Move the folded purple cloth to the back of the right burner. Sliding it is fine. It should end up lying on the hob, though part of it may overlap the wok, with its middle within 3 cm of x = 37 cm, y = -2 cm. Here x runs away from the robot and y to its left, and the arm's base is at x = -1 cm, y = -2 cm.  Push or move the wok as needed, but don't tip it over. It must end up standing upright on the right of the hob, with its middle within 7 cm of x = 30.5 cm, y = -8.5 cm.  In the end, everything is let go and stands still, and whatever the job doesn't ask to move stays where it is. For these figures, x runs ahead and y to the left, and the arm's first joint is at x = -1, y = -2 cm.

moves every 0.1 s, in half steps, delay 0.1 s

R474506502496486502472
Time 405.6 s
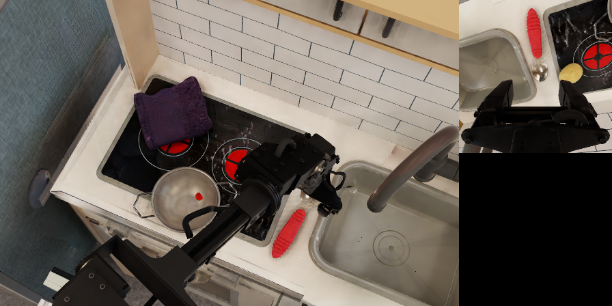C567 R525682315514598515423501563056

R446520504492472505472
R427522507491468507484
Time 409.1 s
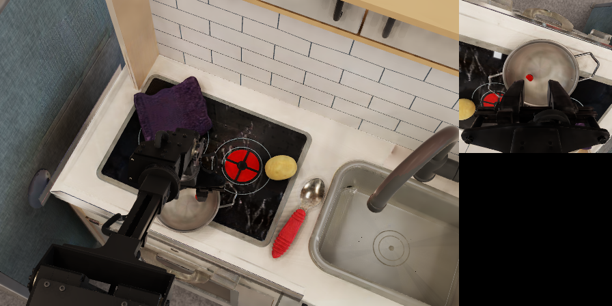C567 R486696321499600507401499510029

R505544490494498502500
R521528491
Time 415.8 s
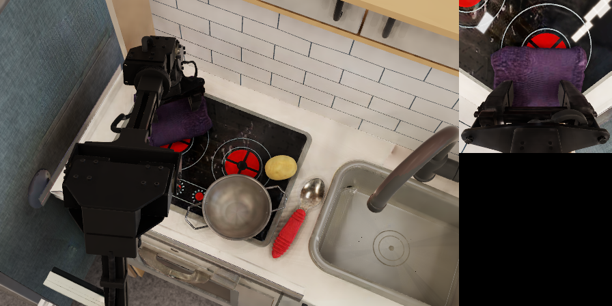C567 R478702357497600503406498467055

R549510485500492500500
R567506481500490498500
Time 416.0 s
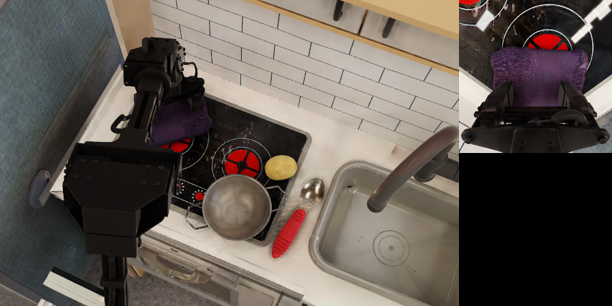C567 R479703357497600504407498462055

R557506484
R559506482500498500500
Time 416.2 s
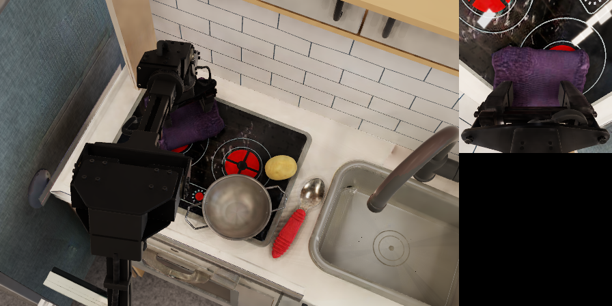C567 R484703356497600504409499459055

R570506479500492500500
R557506482
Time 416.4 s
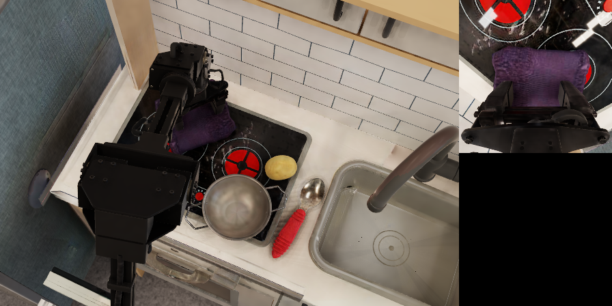C567 R489703355497600504410499456055

R559506482498498500500
R559508482498492500500
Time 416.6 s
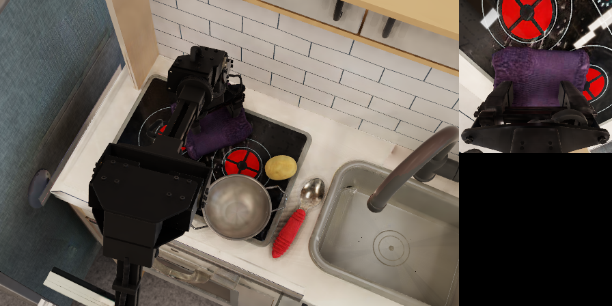C567 R494703354497600504411499454055

R555508482
R545508483500500500500
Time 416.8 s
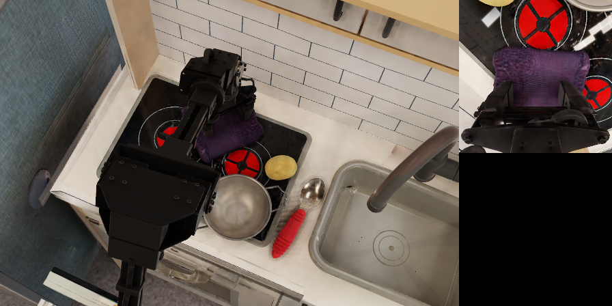C567 R499703353497600504413499451055

R539508487
R527480490
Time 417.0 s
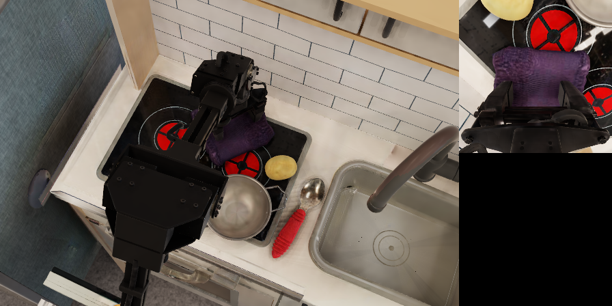C567 R502703352497600504413500450055

R515452493
R508462495
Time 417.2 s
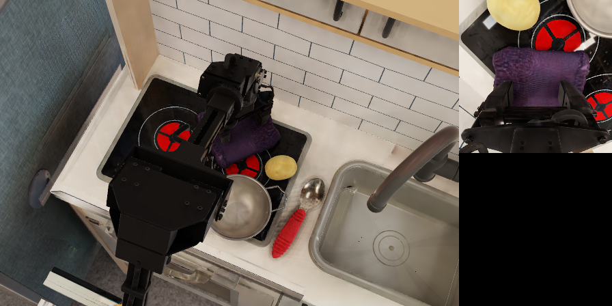C567 R504702350496600501413497451055

R506480502
R506492500
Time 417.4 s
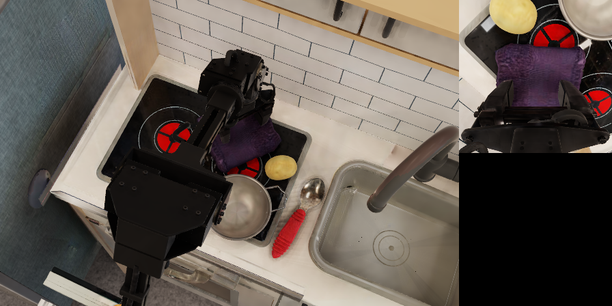C567 R504700350496600501413497451055

R506494498
R504496498
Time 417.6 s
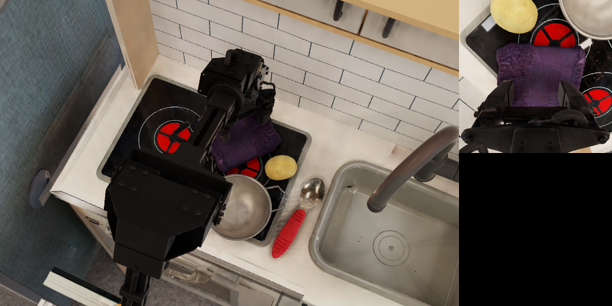C567 R504700350496600501413497451055

R504496500
R504496500
R504496498
R504496498
R504496500
R504496500
R504496498
R504496498
R499466488
R494436476
R488422463
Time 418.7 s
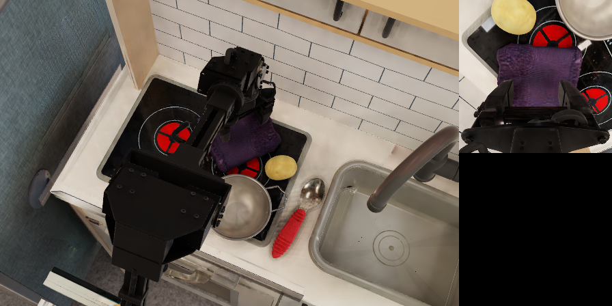C567 R504696349496600501413497451055

R483426453
R488456467
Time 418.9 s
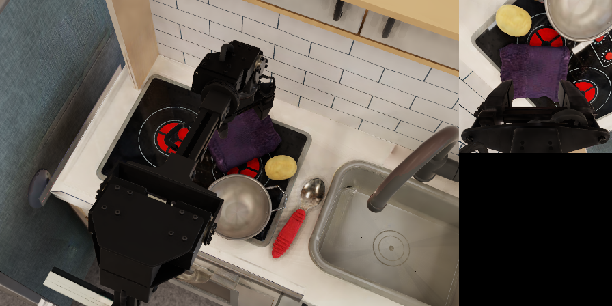C567 R503688346497600502413498451055

R497480488
R500498496
